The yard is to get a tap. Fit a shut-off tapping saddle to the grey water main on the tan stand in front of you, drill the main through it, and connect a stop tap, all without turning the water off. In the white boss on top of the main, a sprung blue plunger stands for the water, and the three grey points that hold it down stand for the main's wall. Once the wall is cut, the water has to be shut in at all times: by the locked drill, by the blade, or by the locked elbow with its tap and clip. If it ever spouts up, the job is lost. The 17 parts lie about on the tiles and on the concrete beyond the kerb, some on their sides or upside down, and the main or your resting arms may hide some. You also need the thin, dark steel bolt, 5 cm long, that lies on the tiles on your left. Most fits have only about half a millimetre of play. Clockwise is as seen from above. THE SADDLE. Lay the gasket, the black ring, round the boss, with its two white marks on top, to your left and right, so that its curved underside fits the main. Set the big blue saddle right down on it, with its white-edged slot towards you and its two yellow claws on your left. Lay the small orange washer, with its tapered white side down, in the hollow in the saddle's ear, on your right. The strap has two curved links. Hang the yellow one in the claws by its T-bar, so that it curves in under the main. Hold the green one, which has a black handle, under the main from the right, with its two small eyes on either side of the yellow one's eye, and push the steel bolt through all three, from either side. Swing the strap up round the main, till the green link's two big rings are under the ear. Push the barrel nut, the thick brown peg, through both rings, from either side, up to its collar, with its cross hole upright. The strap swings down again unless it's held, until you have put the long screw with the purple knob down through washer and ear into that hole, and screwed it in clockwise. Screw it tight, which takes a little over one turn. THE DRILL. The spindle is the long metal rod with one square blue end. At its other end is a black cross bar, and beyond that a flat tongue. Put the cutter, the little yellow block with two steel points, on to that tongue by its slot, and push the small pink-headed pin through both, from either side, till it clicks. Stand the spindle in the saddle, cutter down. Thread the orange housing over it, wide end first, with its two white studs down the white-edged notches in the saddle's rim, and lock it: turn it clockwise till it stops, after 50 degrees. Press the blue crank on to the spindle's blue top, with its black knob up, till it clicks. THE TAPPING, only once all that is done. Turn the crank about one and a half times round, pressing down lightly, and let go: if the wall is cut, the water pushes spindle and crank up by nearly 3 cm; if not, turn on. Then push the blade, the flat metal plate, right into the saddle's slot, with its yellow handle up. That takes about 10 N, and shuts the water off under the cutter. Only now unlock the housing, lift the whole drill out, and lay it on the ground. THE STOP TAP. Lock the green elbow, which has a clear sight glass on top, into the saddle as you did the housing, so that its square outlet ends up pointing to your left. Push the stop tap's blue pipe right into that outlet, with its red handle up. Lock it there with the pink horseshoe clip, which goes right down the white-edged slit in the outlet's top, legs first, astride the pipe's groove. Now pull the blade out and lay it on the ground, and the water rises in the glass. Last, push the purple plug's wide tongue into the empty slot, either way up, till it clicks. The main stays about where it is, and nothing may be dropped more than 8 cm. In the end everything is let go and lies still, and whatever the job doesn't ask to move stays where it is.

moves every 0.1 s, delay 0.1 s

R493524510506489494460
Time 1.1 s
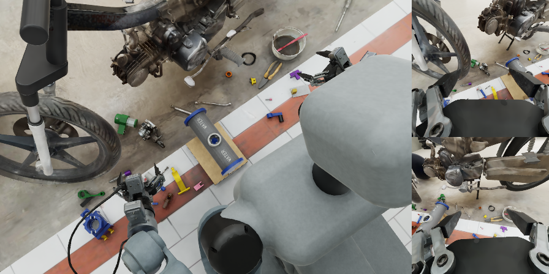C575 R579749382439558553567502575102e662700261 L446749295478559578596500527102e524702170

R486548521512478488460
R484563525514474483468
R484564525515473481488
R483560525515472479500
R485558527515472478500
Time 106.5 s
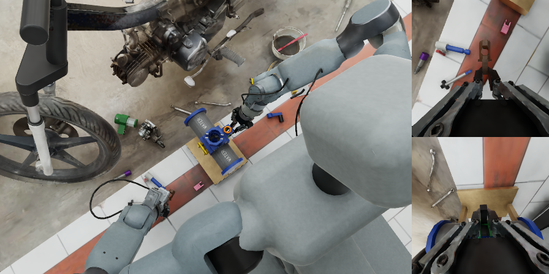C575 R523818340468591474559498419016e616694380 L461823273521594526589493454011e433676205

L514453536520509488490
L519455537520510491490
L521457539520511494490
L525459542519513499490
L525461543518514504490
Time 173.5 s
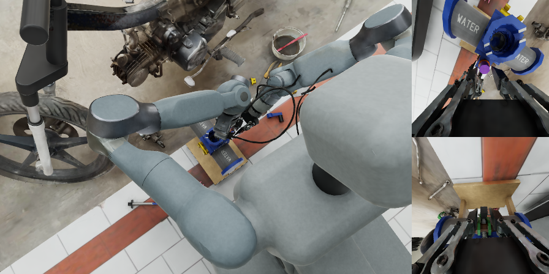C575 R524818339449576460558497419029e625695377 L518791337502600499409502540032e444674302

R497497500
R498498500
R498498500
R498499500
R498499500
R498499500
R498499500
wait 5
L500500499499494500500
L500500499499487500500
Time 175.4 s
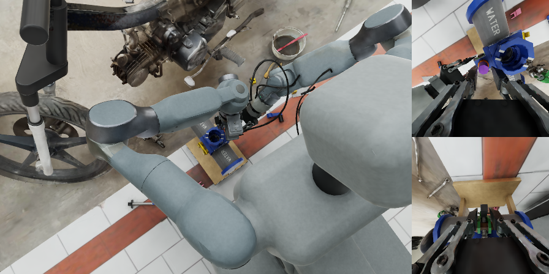C575 R523817339448575460559497419029e625695377 L517791337503600499404502473032e443678299

L502500500499451500500e498527485
L503500500499452500500
L504500499499452500500
L504500500499473499500
L503500500500494499500
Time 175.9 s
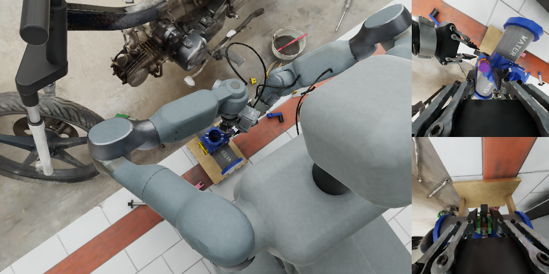C575 R523817339448575460559497419029e625695377 L517791337502600499457500410032e442689293

L501500501500500500468
L500500501500500500468
L501500500500500500478
L501500500500500500478
L501500501500500500478
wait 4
L501500500500507500490
L501500500500514499490
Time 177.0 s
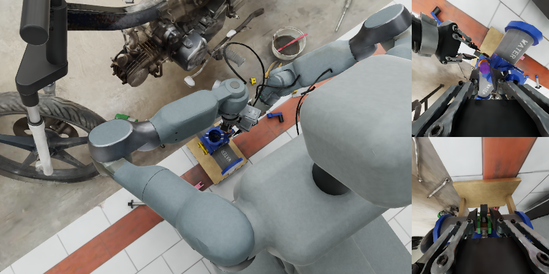C575 R523817339448575460559497419029e625695377 L518791337502600499458500409022e442690293

L500500500501530500490
L500500500502543500490
L500500500501547500490
L499500500501546500490
L499500500501547500490
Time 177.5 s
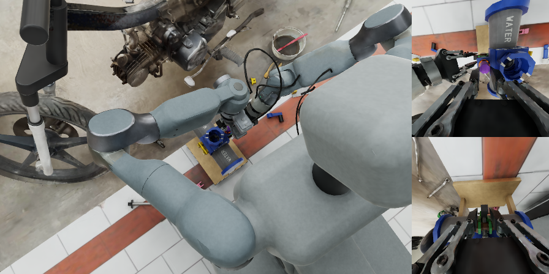C575 R523817339448575460559497419029e625695377 L518791337503600499412502453023e443683297

L499500499501547500490
L499500499501527500490
L499500499500506500490e499501499
L499500499500501500514e499504497
L499500499500500500509
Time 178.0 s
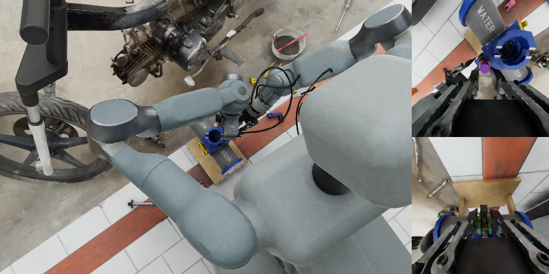C575 R523817339448575460559497419029e625695377 L518791337503600499400503501024e444677301

L499500499500500500507
hold
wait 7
L501500500499493500500
L501500499499486500500
L500500501499470500500
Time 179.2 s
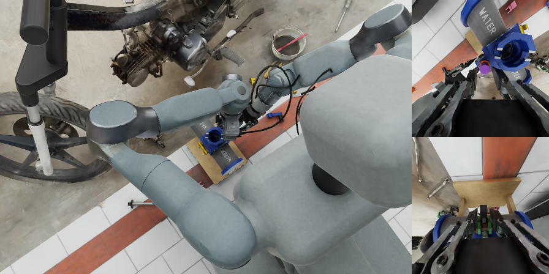C575 R523817339448575460559497419029e625695377 L518791336503600499400503494032e443679300

L499500500499457500500
L500501500499453501500
L501501499498453501500
L502500499498453500500
L500500500499452500500
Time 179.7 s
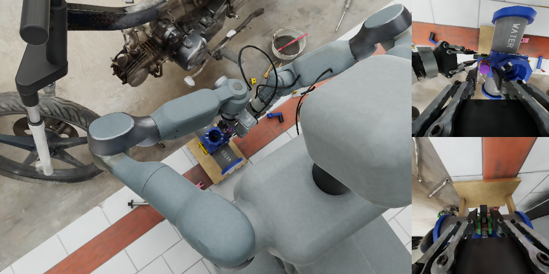C575 R523817339448575460559497419029e625695377 L518791337503600499434501425032e442687295

L500500500499472500500
L502500499499494499500
L501500500500500500468
L500501499500500500468
L500501499500500500478
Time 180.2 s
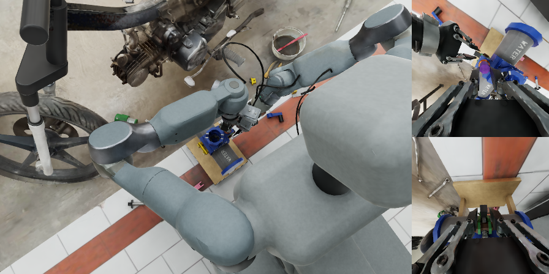C575 R523817339448575460559497419029e625695377 L518791337503600499461500408022e442691291

L500501499500500500479
L500501499500500500479
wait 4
L500500500500507500490
L500500500500514500490
L500500499500530500490
L500500499501543500490
L499500500501547500490
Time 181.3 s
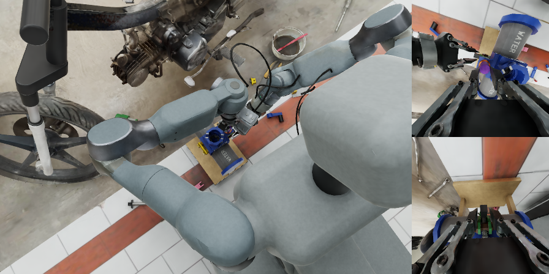C575 R523817339448575460559497419029e625695377 L518791337504600499434502425024e442688293

L499500500501547500490e503475516
L498500501502546500490e504478514
L498499501502547500490
L499499501501527501490
L499499501500507501477
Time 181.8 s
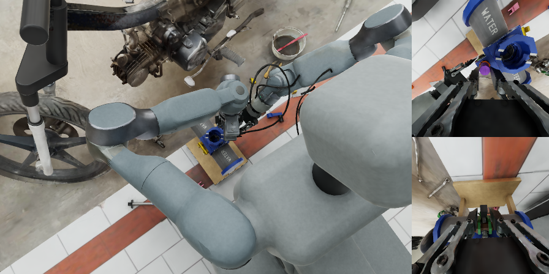C575 R523817339448575460559497419029e625695377 L518791336504600498400504496024e443678299

L499499502500501501509
L499499502500500501509
L499499502501500500508e500502499
L499498502
L500498501
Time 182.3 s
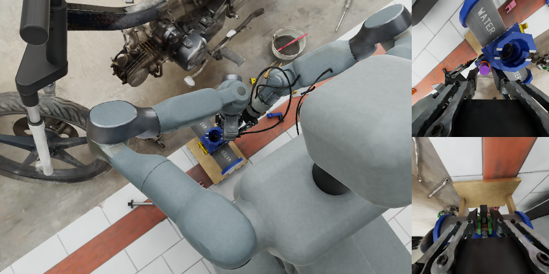C575 R523817339448575460559497419029e625695377 L518792336503600498400503499031e443678300

L501498502
L500498502
L500498503
L500499502
L500499502
L500499502
L500499502
L500499502
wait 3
R507490505 L499487500
R513481510 L499475500
R519485522502501496530 L493470499500497500500
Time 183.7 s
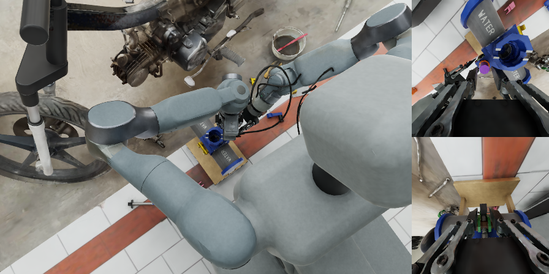C575 R524815340448575460559497419029e627694377 L518788336503600498400503499031e442676299

R521493529503502494530 L486471495500494501500
R522507541505505491521 L468483487500486501540
R525519548506507488506 L457493479500480500540
R526525554507508486500 L451502473500478501530
R527526556507509485500 L455505472500479501511
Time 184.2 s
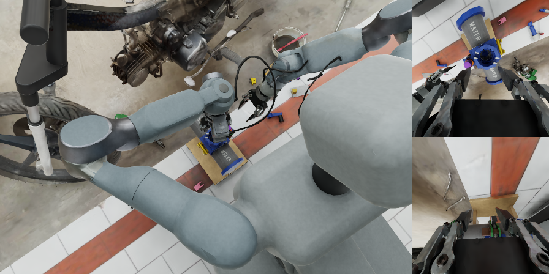C575 R535817359458585470552495414059e630688378 L504779331503600499403502476065e433670286

R526525555506509485500 L458508472499481501500
R526524554505509485500 L460511472499482500500
R525524554506508484500 L462515472499482500500e487507450
R526524554506507483500 L461517471499482501500e491509450
R524523550505507483500 L460521470499480500500
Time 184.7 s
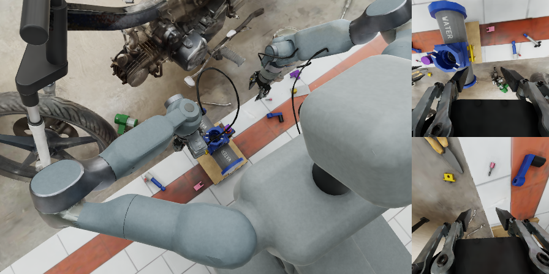C575 R548830386480597484537493407059e621690381 L482784318501600499417501445071e424670261

R525522549506506484500 L457524469499479500500
R519521543506506486500 L453530466499478501500
R515521539506506488500 L454532464499478501500
R500521528505508494500 L455535462498479501500e504508458
R491520520506510498500 L456536463498480501500e505509463
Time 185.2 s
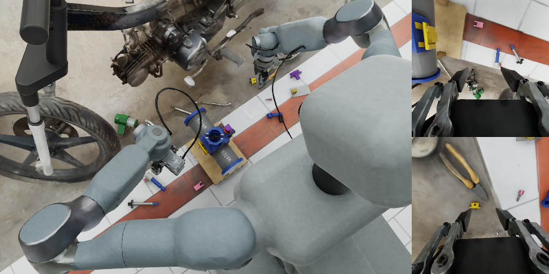C575 R555841407502600495525495403059e605696381 L460797303501600500443500418071e423671239

R493512510504506500500 L458538464499479501500
R499504501 L458539464499479501500
R503500501 L459540462499480501500
L459541460498481501500
L463540461498482501500
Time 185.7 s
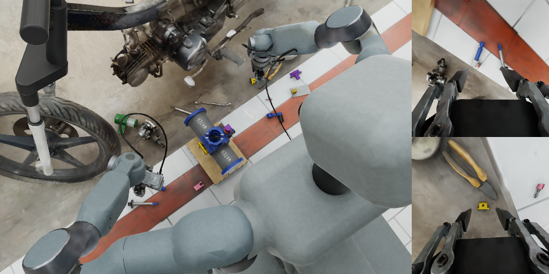C575 R553844411502600499518499402059e601700380 L441816287501600500475500403071e425675227

L466537464498483502500
L471535466498485501500e505515494
L474534469499487501500e505517496
L484520482499492501500
Re496498501 L494507492
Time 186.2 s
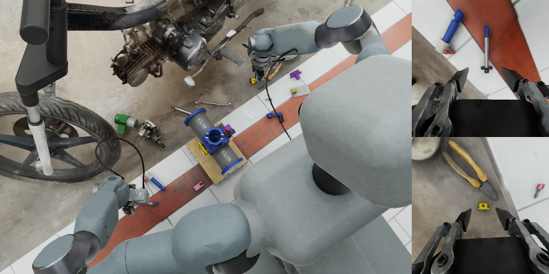C575 R553844411502600499518499402059e601700380 L426833272500600498501498400071e427681225

Re496498501
hold
hold
hold
hold
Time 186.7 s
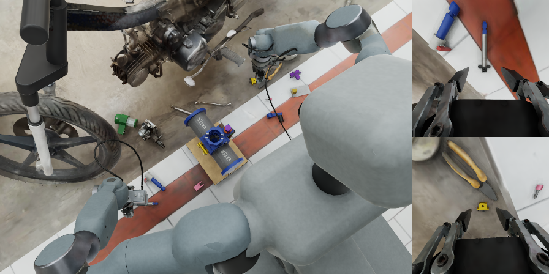C575 R553844411502600499518499402059e600700380 L426834271499600498503498400071e427682225

hold
hold
R499508500498499500485 L500508499501500500462
R498514500496499499485 L501514499502500500462
R501515501496500499490 L501515497502500500472
R504512504498500499500 L501513496501500500490
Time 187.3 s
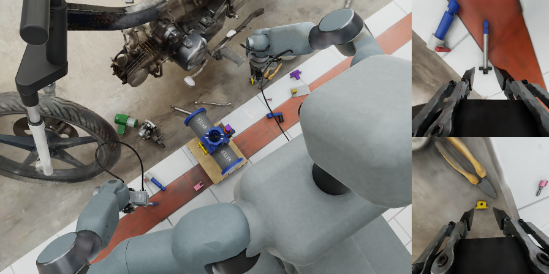C575 R551848410501600495520495402046e596702379 L426837272499600500503500400039e427683226

R506508504 L500509496
R503507502 L500507498
R502507501 L500507499
R503507500 L501507499
R504506500499500499500 L501507498
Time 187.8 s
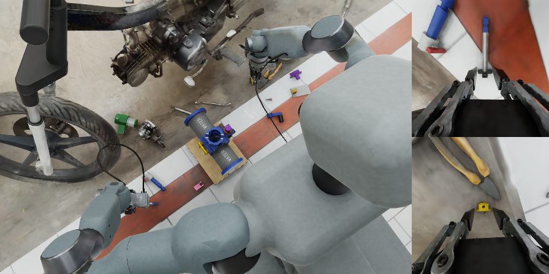C575 R551851411502600494519493402045e592706376 L426841271499600501503501400034e428686228

R503506500 L500506498
R503505501500500499492 L500505498500500500492
R504504501500500499492 L500504499500500500492
R503503500500500500460 L501503499500500500468
R502501500500500500461 L501502499500501500472
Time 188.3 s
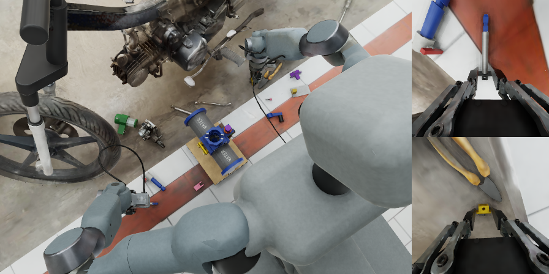C575 R552854411503600493520492402037e589708374 L426844271499600501503501400022e428687229

R502501500500500500465 L500501499500501500483
R502501500500500500465 L500501499500500500489
R502501500500500500465 L500501499500500500489
R502501500 L500501499500500500489
R503501500
R502501500
R502501500
R502501500
R502501500
R502501500
R502501500
R502501500
R502501500
R502501500
R502501500
R502501500
R502501500
R502501500500500499514
R502501500500500499510
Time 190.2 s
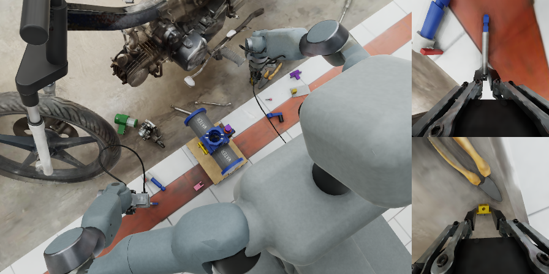C575 R552854411502600493520492402036e589708374 L426844271499600501503501400011e428688229

R502501500500500499508
hold
hold
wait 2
R502493500
R501487501
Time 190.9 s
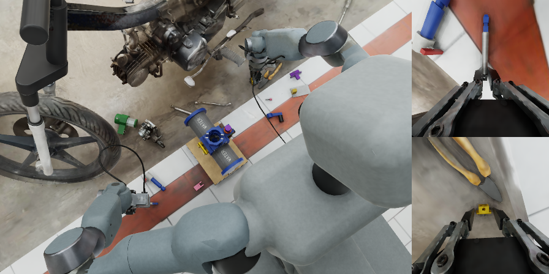C575 R552854411503600492520492402044e589708374 L426844271499600501503501400011e428688229

R498482503
R496482502
R497482501500500501515
R498482501500500501515
R498489501500500501511
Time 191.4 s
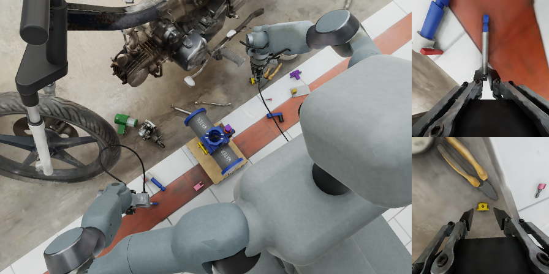C575 R553846411503600492519492402053e594702379 L426844271499600501503501400011e428688229

R497495500
R498499500
R498499501
R499499502
R498499501
R498499501
R498499501
R498499501
R498499500
hold
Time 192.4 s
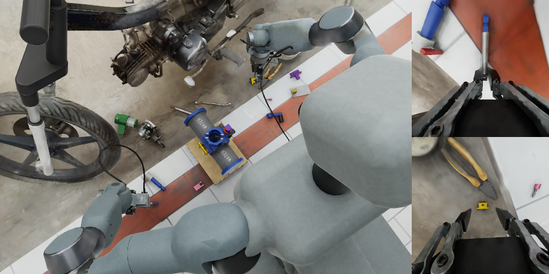C575 R552844412503600493519492402060e596700379 L426844271499600501503501400011e428688229

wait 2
R500507499500500500481
R500513499499500500481
R502515498499500500486
R503513501
R504510501
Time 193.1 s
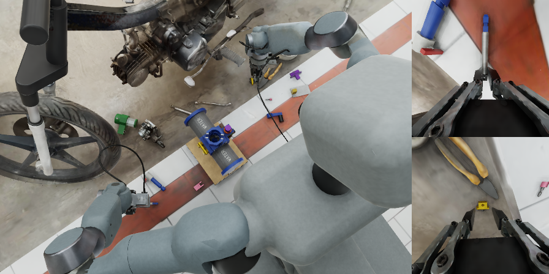C575 R552848411502600492520492402041e593703378 L426844271499600501503501400011e428688229

R502506500
R502505499
R501506499
R500507498
R500507499
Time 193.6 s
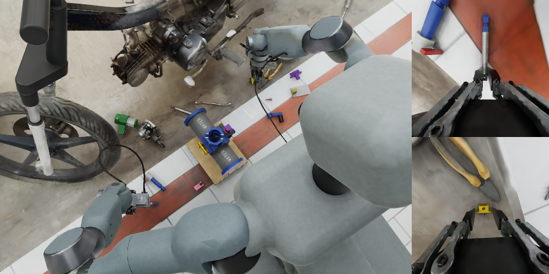C575 R552851411503600492520492402041e591706376 L426844271499600501503501400011e428688229

R501506500
R501504500
R501502500
hold
hold
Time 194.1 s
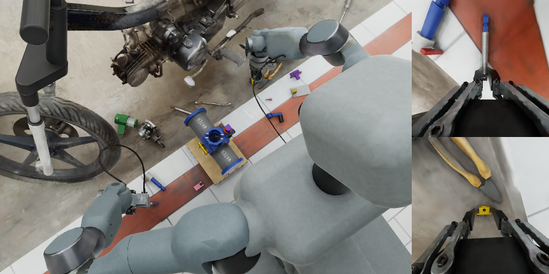C575 R552853411503600492520492402041e589708374 L426844271499600501503501400011e428688229

hold
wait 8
R500500500499500500460
R500500500499500500460
R501500501500500500472
R501500500500500500477
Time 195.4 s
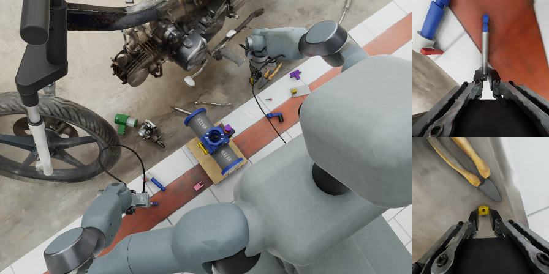C575 R552853411502600491520491402024e589708374 L426844271499600501503501400011e428687228

R501500500500500500477
R501500500500500500477
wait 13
R500488500 L501488498
R500476500 L501476498
R498466499 L502465502502502500490
R497464494499500500490 L506460508505504500490
R503469481496501499490 L522455518514510499490
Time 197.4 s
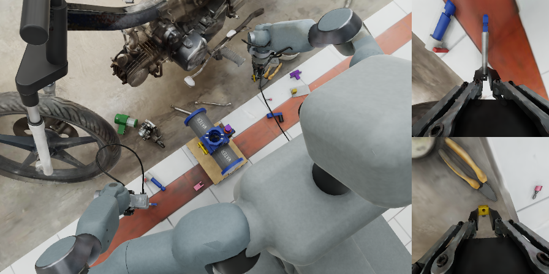C575 R554844411503600491518491402024e597700379 L426834270499600502501502400011e428680222

R509475471495503499490 L535452528522516499490
R504468465493503503490 L544451528525518498490
R495457465492503507490 L545452527525519498490
R483446470492502512490 L543452524524519499490
R478442470492501514490 L543453524523518499490
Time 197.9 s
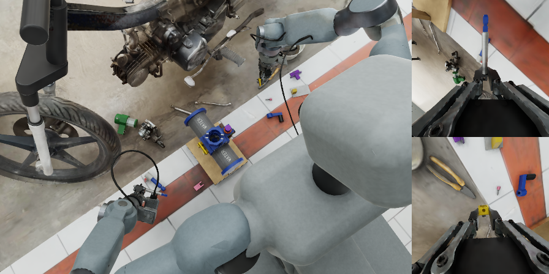C575 R556826398498598481513481403024e614687383 L442810285505591541472541413011e432665205

R476440471492501515490e536467499 L541453524523518500490
R476440471492501515490e533470496 L540453524523518500490
R479442473492501514490 L539454523522518500490
R479443472491501514490 L538454524523518501490
R477444474492501514490 L537453525523518501490
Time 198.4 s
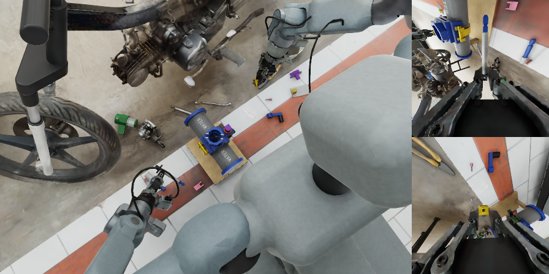C575 R546797384473590467516470406024e633673381 L462785299524566571447570452011e436658198

R478446476493501514490 L536454525522518501490
R479447475493501514490 L535453527523519502490
R478448475492501514490 L536452529523519502490
R476446474492501515490 L535453529523519502490
R476444474492502516490 L535453529523519502490
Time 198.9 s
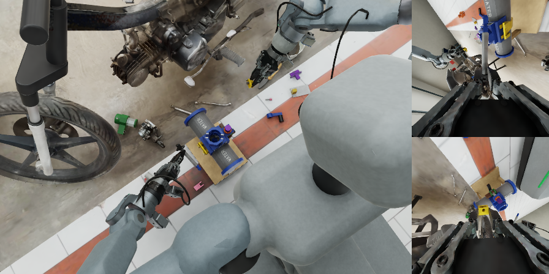C575 R536770371451575456521461410024e645668375 L482761312549535579437578504011e434661200

R475443473491502516490 L534453529522519503490
R474444472491501516490 L534453529522519503490e494523514
R473445472491501517490 L533453529522519503490e495527517
R473447471490502517490e510507491 L533454528522519502490
R472449469489502518490e507510493 L529459526519517502490
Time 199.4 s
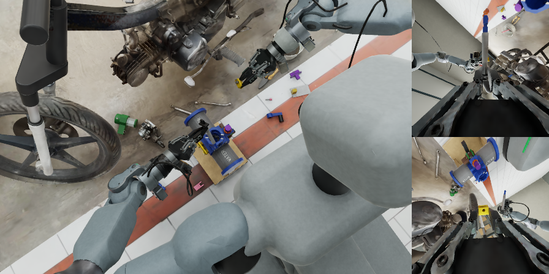C575 R523741358430550448530454416024e653666370 L501737325575509566445563554011e431670208

R470450469489502519490 L525465523517515503490
R470457470489502518490 L513479514510508502490
R471461470490502517490 L503492506503502501490
R473468472490501516490
R474472474491501516490
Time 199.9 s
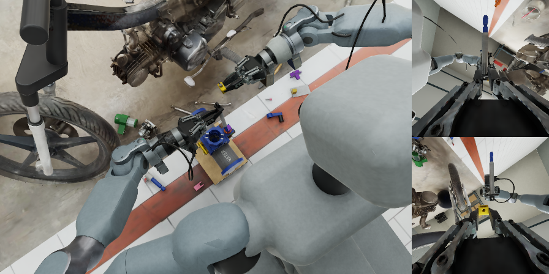C575 R507718344417514446541450424024e653671369 L510726332585500553454550573011e428678217

R485490480494501510490
R496505484497500504490e496515500
R500507492e499510498
R499501497
R499499499
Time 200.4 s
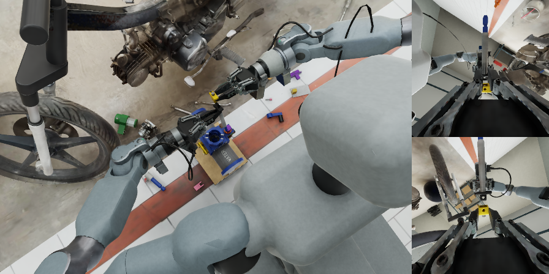C575 R503715337416500446546450427024e649677371 L509726332585500553454550573011e428677217

hold
hold
R501501498498499501490
R502503497497498502490
R502504499
R502505500497499500490
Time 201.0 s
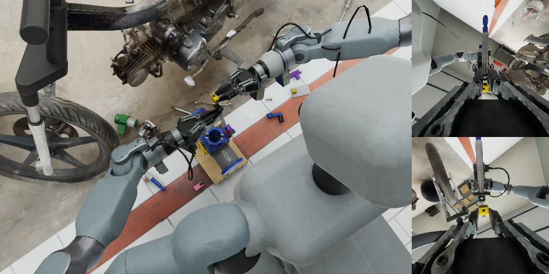C575 R503715336416497445548449429024e648678371 L509726332585500553454550573011e428677217

R503505499496498501490
R502505500
R500503501
hold
hold
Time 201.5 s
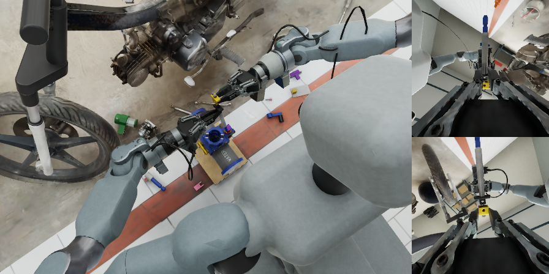C575 R504717336418495444550447432024e647680371 L509726332585500553454550573011e428677217

hold
R500502499
R501504498500500499490
R502505498
R502505498
R502504498
R502504498
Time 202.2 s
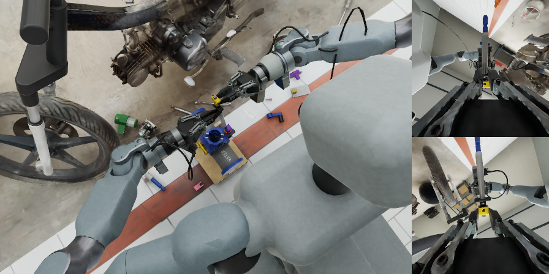C575 R504718335417495444550446432024e647680371 L509726332585500553454550573011e428677217

R501504498
R501503498
R501503499
R501502499
R501502499
R501502499
R501502499
R501502499
R501502500
R501502500
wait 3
R501504499
R502506498
R503508497
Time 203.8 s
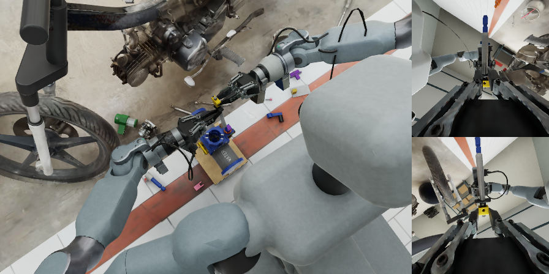C575 R505719334417495444550447432023e647680371 L510726332585500553454550573011e428677217

R501505498
R501503499
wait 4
R500501500
R500500500
R500500500500500500514
R500500500500500500513
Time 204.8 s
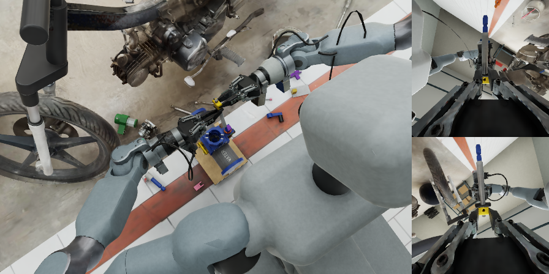C575 R505721333417495444550447432024e647681371 L510726332585500553454550573012e428677217

R500500500500500500510
R499498500
R499498500 L502499499
R499498500
R499498500
R499498500
R499498500
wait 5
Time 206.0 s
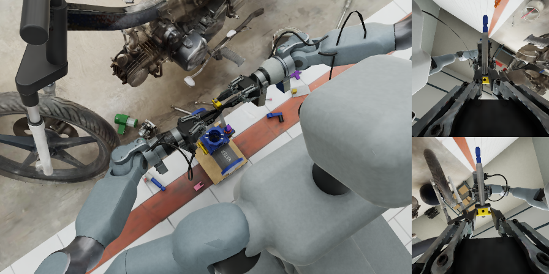C575 R505721333417495444550446432034e648680371 L509726332585500553454550573012e428677217

hold
R510500508
R521500515
R528511523495504497525
R529520525490507495525
R530540523480514489518
R530553524473520485505
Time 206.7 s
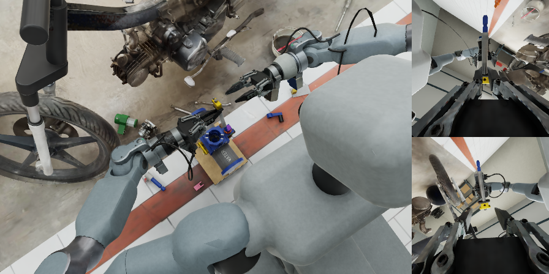C575 R516725342413493450542437435057e654678367 L509726332585500553454550573012e428677217

R532561520470520483500
R531561520469520483500
R531560520469520483500e512505485
R532560519469520483500e512505485
R531557520470520483500
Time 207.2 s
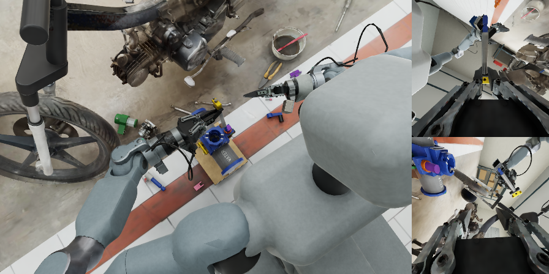C575 R530754355401503487500404473059e660679360 L509726332585500553454550573012e428677217

R531556519470520483500
R531556519470520484500
R531556518470520484500
R531555518471519484500
R531554518471519484500
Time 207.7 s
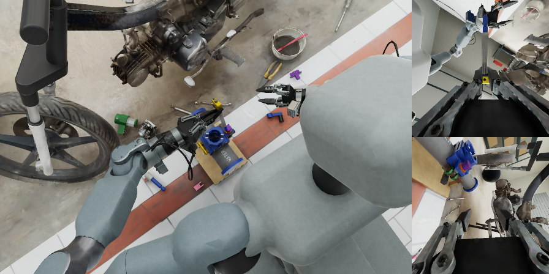C575 R545783366407534514472410534059e663680357 L509726332585500553454550573012e428677217

R531554520471520484500
R529552520471520484500e501506496
R527551521471519485500e499510497
R528551523471520485500
R529551524472520484500
